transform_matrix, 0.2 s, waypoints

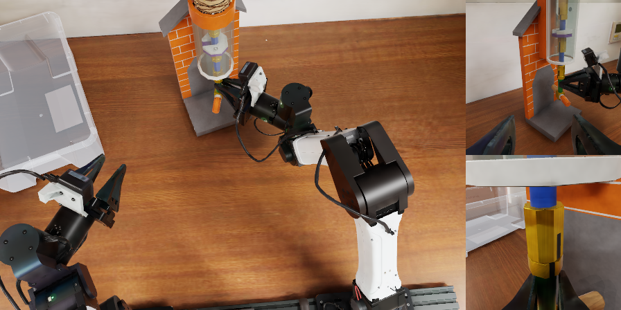R 490 17 145, 57 82 -1, 82 -57 -1, 14. L 264 218 270, 86 -51 -3, -51 -86 0, 40. Camera 23 29 893, 37 -3 -93, -8 -100 0
right matrix: 0.012 0.823 0.567 0.490 0.002 -0.567 0.823 0.017 1.000 -0.008 -0.008 0.145; gripper: 0.014
left matrix: 0.026 -0.514 0.858 0.264 -0.012 -0.858 -0.514 0.218 1.000 0.003 -0.029 0.270; gripper: 0.040

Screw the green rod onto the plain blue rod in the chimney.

right matrix: 0.011 0.899 0.438 0.492 0.013 -0.438 0.899 0.024 1.000 -0.004 -0.016 0.138; gripper: 0.000
left matrix: 0.029 -0.514 0.857 0.264 -0.011 -0.858 -0.514 0.218 1.000 0.006 -0.031 0.269
